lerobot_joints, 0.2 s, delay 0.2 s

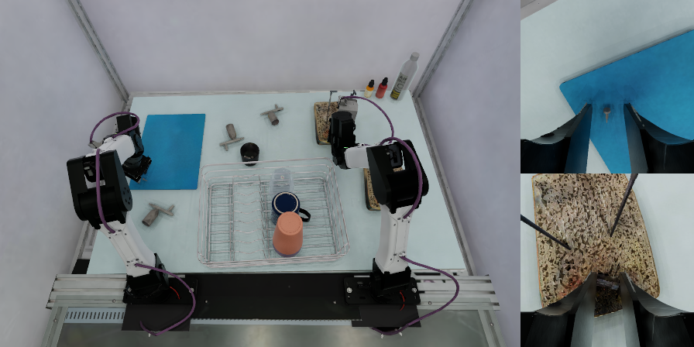R joints 12 120 65 29 21 9, 535 -246 45, 90 -17 -41, -18 -98 1, 22. L joints 14 109 71 -33 -22 -50, 368 437 27, 18 43 -88, 92 -39 0, 32. Camera -177 1 952, 51 3 -86, 1 -100 -3
{"right_j1.pos": 12.2, "right_j2.pos": 120.5, "right_j3.pos": 64.6, "right_j4.pos": 29.2, "right_j5.pos": 20.7, "right_j6.pos": 9.0, "right_grip.pos": 26, "left_j1.pos": 14.2, "left_j2.pos": 109.4, "left_j3.pos": 70.6, "left_j4.pos": -33.3, "left_j5.pos": -22.3, "left_j6.pos": -49.8, "left_grip.pos": 37}

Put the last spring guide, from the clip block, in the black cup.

{"right_j1.pos": 12.3, "right_j2.pos": 117.4, "right_j3.pos": 65.9, "right_j4.pos": 26.0, "right_j5.pos": 20.2, "right_j6.pos": 8.9, "right_grip.pos": 0, "left_j1.pos": 14.1, "left_j2.pos": 109.9, "left_j3.pos": 69.6, "left_j4.pos": -32.5, "left_j5.pos": -21.8, "left_j6.pos": -49.0, "left_grip.pos": 34}
